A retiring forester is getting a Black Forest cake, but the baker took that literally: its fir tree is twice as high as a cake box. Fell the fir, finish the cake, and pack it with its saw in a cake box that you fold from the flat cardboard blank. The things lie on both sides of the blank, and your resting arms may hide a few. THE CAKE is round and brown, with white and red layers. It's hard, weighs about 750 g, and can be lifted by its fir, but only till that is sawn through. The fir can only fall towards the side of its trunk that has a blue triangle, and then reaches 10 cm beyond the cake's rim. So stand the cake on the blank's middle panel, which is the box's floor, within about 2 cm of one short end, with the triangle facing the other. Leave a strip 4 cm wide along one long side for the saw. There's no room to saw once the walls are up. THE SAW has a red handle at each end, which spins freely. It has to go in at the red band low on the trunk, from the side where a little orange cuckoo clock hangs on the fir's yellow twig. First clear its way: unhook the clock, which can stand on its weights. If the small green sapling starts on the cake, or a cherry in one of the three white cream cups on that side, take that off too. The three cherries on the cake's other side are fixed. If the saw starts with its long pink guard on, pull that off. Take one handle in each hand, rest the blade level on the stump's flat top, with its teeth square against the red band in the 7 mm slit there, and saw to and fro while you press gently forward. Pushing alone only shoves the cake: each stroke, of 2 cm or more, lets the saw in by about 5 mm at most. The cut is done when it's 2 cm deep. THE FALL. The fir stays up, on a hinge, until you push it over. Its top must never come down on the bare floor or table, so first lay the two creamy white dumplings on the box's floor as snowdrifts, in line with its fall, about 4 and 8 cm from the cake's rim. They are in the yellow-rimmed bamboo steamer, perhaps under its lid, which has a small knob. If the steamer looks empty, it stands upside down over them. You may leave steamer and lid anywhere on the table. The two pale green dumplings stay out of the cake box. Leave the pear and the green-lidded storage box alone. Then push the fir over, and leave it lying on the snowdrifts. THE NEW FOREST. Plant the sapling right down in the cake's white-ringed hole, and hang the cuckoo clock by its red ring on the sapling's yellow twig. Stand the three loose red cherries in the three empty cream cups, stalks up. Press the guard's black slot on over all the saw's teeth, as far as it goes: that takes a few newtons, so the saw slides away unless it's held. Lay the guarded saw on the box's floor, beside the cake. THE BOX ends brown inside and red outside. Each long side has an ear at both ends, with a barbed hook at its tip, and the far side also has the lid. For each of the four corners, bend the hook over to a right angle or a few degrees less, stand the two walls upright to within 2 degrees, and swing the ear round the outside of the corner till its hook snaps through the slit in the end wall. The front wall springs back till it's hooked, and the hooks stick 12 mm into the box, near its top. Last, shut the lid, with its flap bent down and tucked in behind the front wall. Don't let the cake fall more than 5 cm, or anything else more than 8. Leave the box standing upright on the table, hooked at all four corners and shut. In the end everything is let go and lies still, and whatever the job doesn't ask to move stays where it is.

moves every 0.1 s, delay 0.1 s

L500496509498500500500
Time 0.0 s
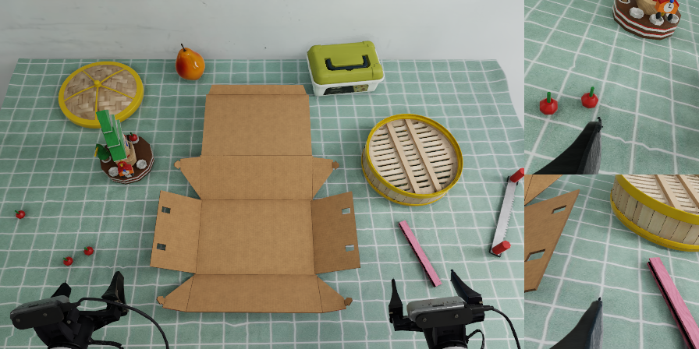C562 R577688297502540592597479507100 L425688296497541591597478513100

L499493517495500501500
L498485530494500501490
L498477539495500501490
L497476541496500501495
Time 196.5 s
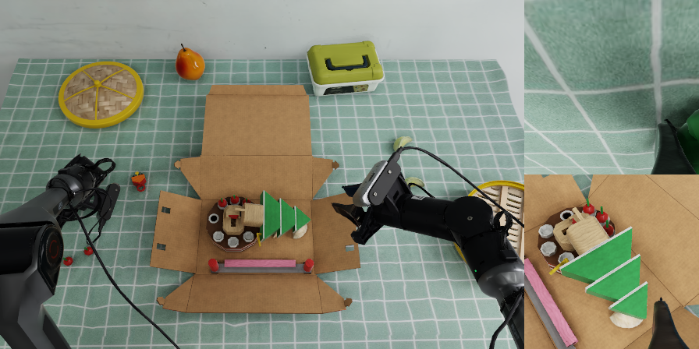C562 R539668328437563546559500581035 L390713345444582509484501401024

L500500499500500500488
L500500499500500500494
L500500499500499500494
L500494499499500500494
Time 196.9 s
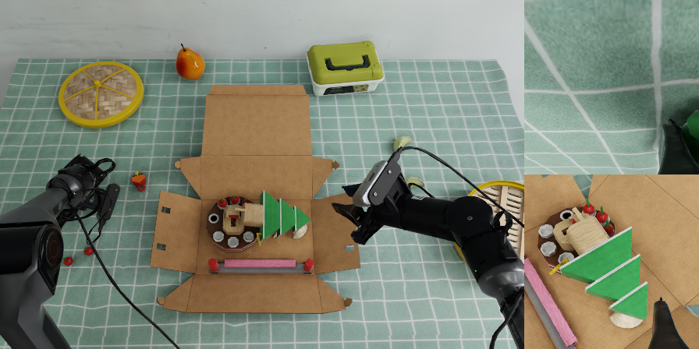C562 R539668328437563546559500581035 L390713345444582509484501401022

L501488499499500500504
L500478499
L500468500
L500465502
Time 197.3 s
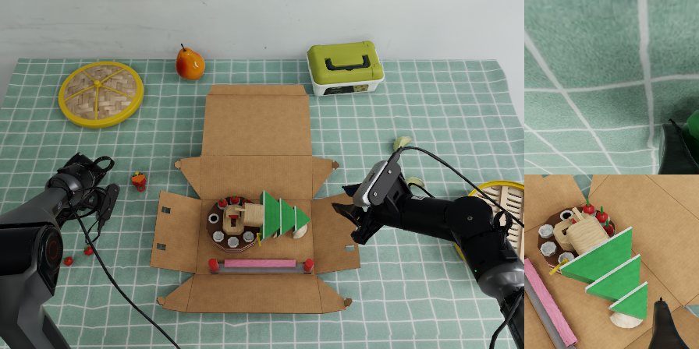C562 R539668328437563546559500581035 L390711344445583507485498401022

L500469502
L500479501
L500486501
L500489501
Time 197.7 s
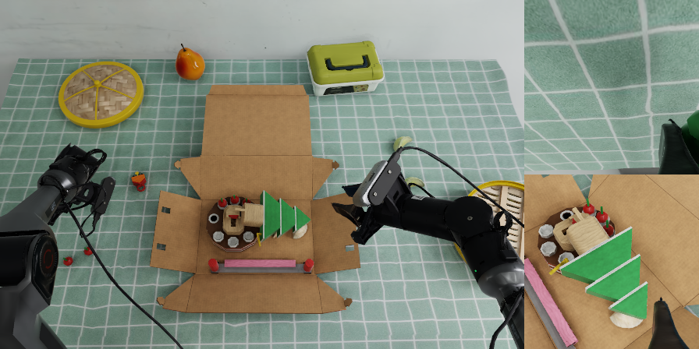C562 R539668328437563546559500581035 L390705344444583507485498401022

L500490502
L500492502
L500495501
L500498500
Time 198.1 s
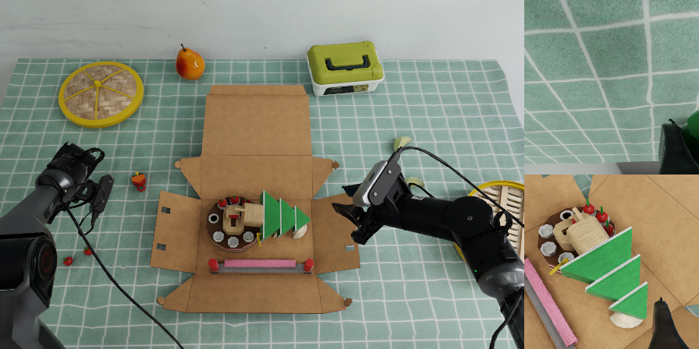C562 R539668328437563546559500581035 L390703344444583508485499401022

hold
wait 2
L510500503505499496500
L520501505510498492500
L530502508515497488500
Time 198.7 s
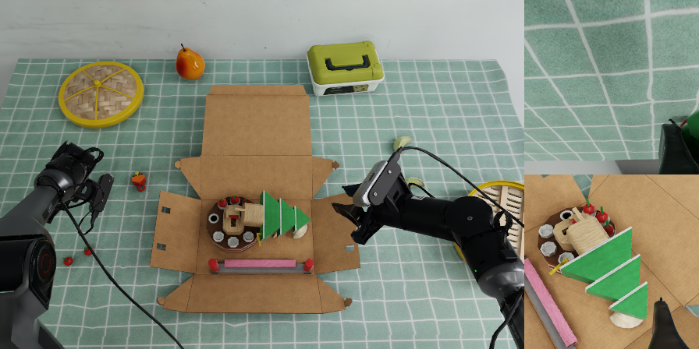C562 R539668328437563546559500581035 L390702344445583509486501401022

L538504511519497485500
L542505512520497484500
L544505512521496484500
L544504513521495484500
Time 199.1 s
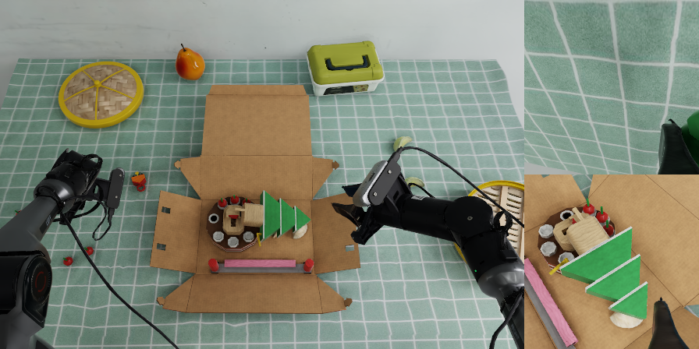C562 R539668328437563546559500581035 L401702346457587523492521403022

L544503513521495483500
L543502514520495482500
L543501514519496482500
L543499514519496481500
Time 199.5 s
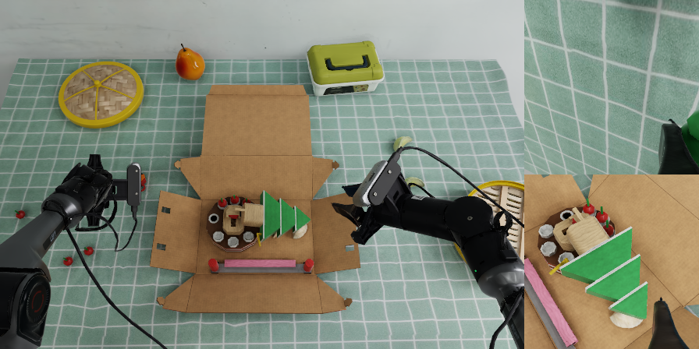C562 R539668328437563546559500581035 L414702349470587540503542409022

L543498513518496480500
L542497513517497479500
L541495513517498479500
L540493512516498478500
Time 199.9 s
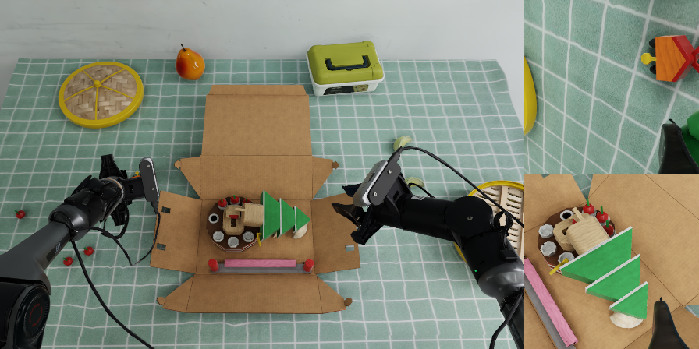C562 R539668328437563546559500581035 L427702353485583554518556419022

L540491511515499477500
L540490509513500476500
L540489508512501475500
L540488505511501474500
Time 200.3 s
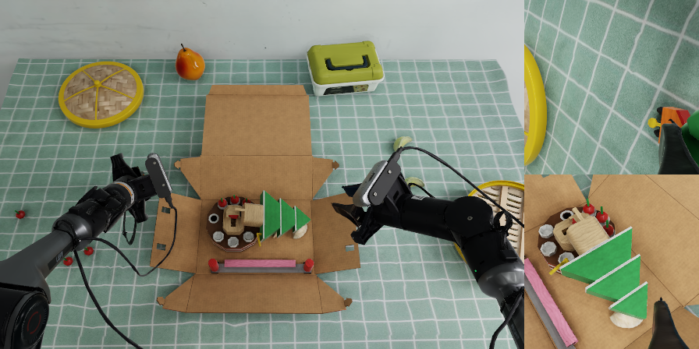C562 R539668328437563546559500581035 L438700356502575566533561428022

L540487502509501473500
L540487498506503472500
L541488494505504472500
L541489490503505472500
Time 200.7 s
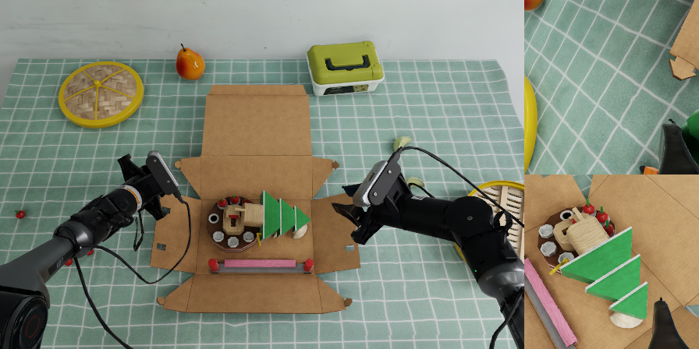C562 R539668328437563546559500581035 L449696356521566572550556434022

L539490487501505473500
L539491483499505473500
L539492480497506473500
L539493475495506473500
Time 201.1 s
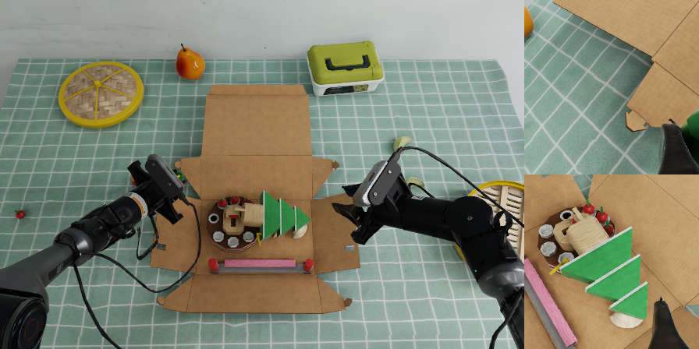C562 R539668328437563546559500581035 L459694353540557572562541433022

L537494473494506474500
L528496479496505481500
L524497480496505484500
L522498480495504486500
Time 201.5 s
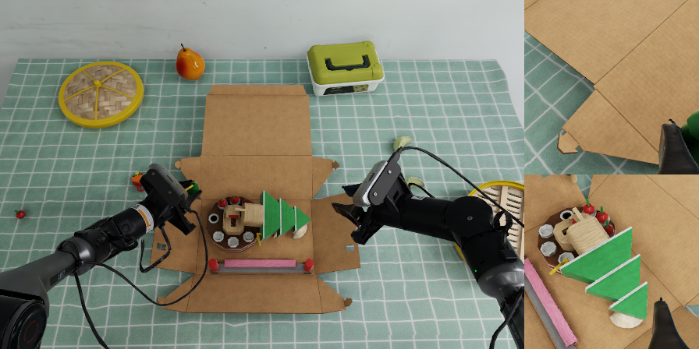C562 R539668328437563546559500581035 L468693346555550567567522429022

L521499480494504486500
L519498482495504487500
L515497486497503490500
L514498487497503492500
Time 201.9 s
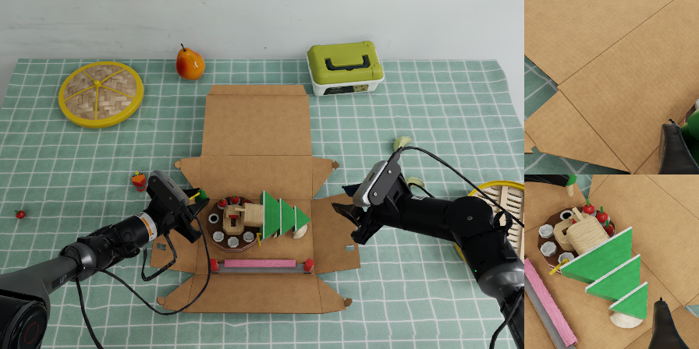C562 R539668328437563546559500581035 L473693341561547563568510427022

L513499488497503492500
L512499488497502492500
L511498488497502492500
L511499488497502492500
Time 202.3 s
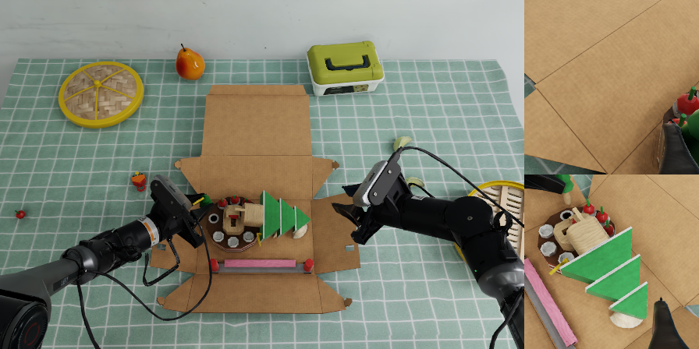C562 R539668328437563546559500581035 L475693339564546561567505426022

L510498490497502492500
L509498493498502493500
L507498495499501495500
L506499495499501496500
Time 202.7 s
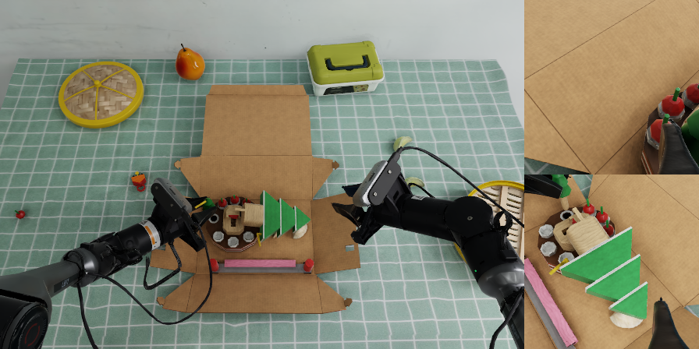C562 R539668328437563546559500581035 L477693337567545560566501425022

L505500495499501496500
L505499496499501497500
L505499496499501497500
L504500497499501497500
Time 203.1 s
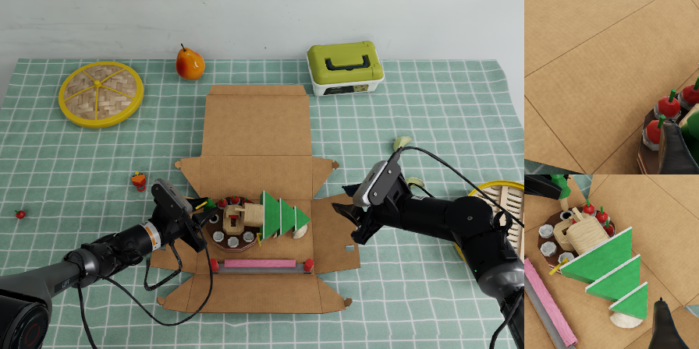C562 R539668328437563546559500581035 L477693336567544559566500425022

L502500498
hold
hold
hold
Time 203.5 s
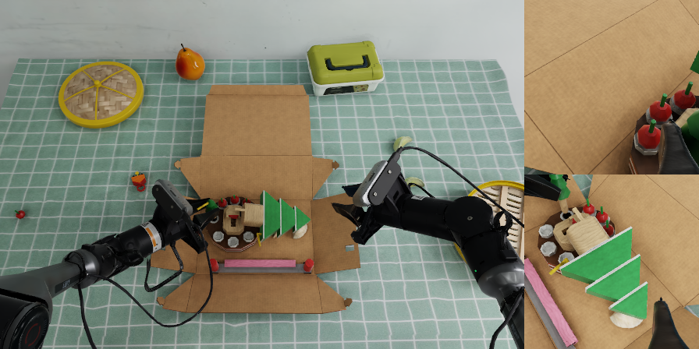C562 R539668328437563546559500581035 L478693336569543559565498424022

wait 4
L499502500
L498504501
L498505501
L497505502
L497502502
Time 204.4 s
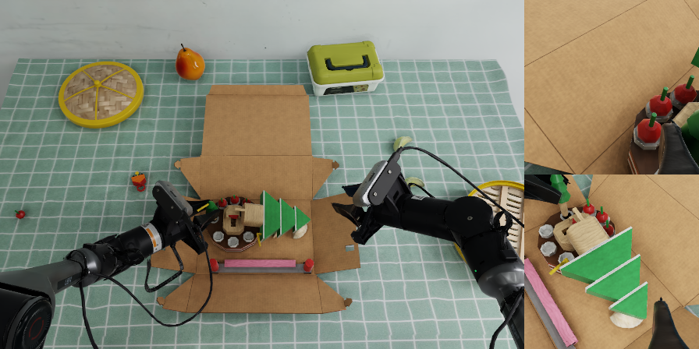C562 R539668328437563546559500581035 L478694336569543558565497424022

L498500501
hold
hold
hold
L499500501
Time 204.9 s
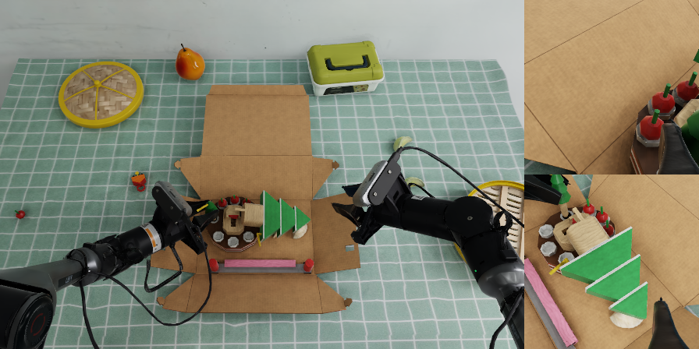C562 R539668328437563546559500581035 L478695336569543558565497424022

hold
L500501501
hold
L500505501
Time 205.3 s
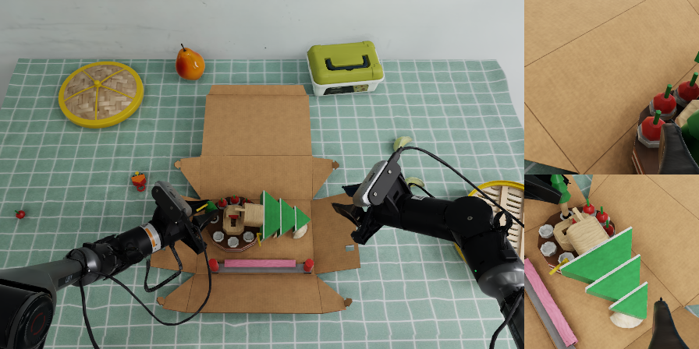C562 R539668328437563546559500581035 L477695336569543558565498424022

L500508501
L500509501
L500506500
L500506500
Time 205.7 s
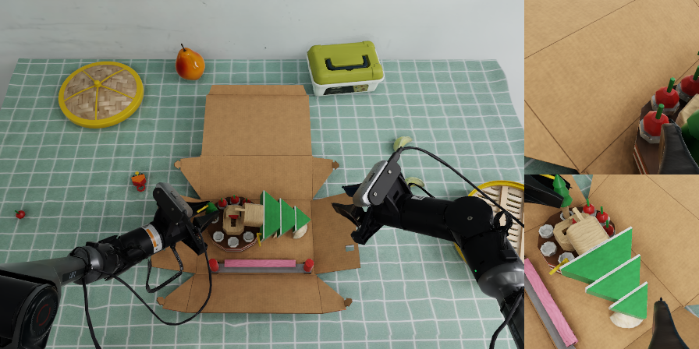C562 R539668328437563546559500581035 L478697336569543558565498424022

L499507500
L500509500
L500506500
L500503500
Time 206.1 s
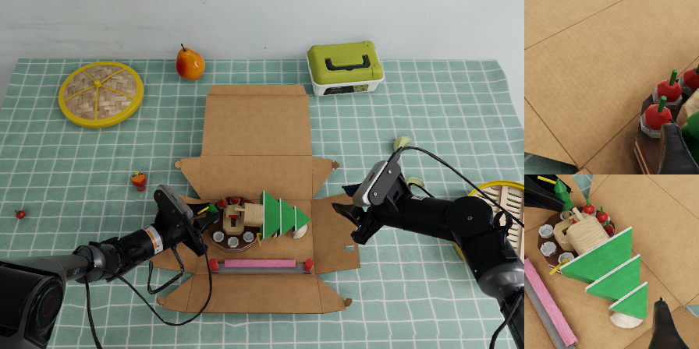C562 R539668328437563546559500581035 L478699336569543558565498424022

hold
hold
hold
L500502500500499501514
L500501500500499501512
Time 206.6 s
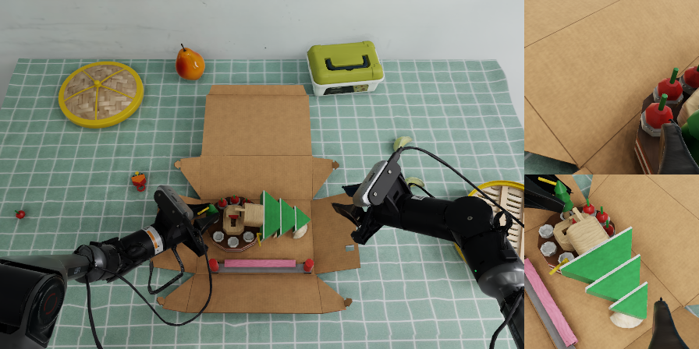C562 R539668328437563546559500581035 L477699336569543558565498424024

L499501500500499501506
hold
L501502499
hold
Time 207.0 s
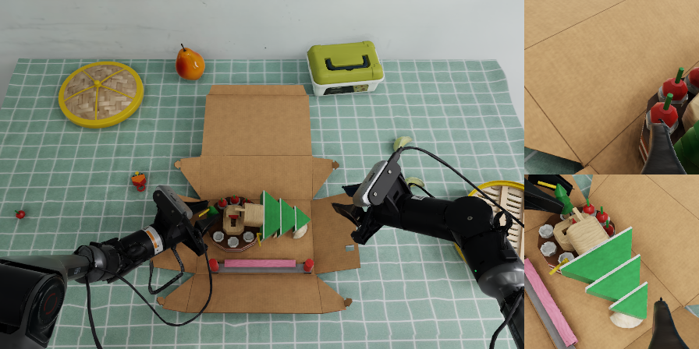C562 R539668328437563546559500581035 L477699337568543559566498425033

L496498495
L491495492
L488490490
L487485489
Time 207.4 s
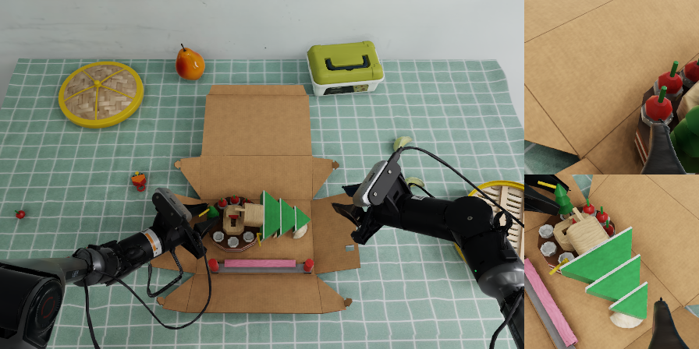C562 R539668328437563546559500581035 L476699335568543559566498425033

L490481491
L492478493500501500500
L495479495
L497480498
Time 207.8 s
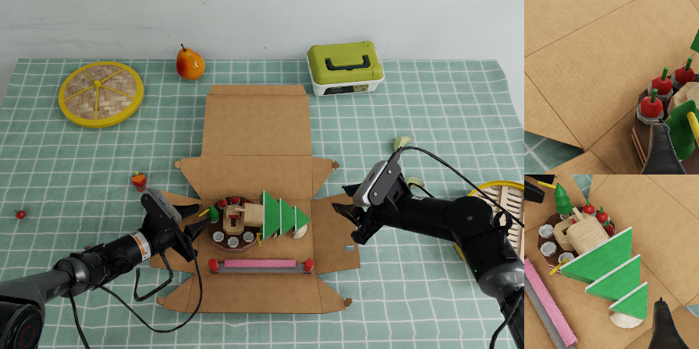C562 R539668328437563546559500581035 L473693332568543559566498425033

L498486501
L498490503
L498494503
L498494503
